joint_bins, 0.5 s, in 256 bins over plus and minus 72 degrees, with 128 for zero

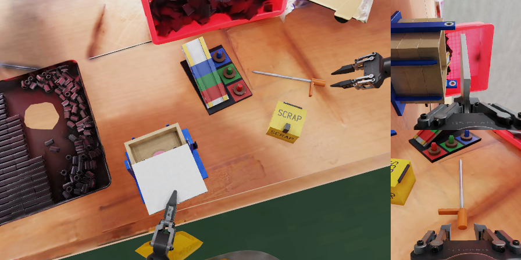R joints 24 26 -93 57 67 15 -55, 540 -407 42, 32 62 -71, 89 -46 0, 35. L joints 109 -67 -23 -125 -96 8 18, 333 92 142, 88 -47 -1, 1 -1 100, 8. Camera 210 80 837, 34 -9 -94, -27 -96 0

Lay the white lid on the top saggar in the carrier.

128 128 128 128 128 128 128 90 118 127 129 136 126 130 127 0
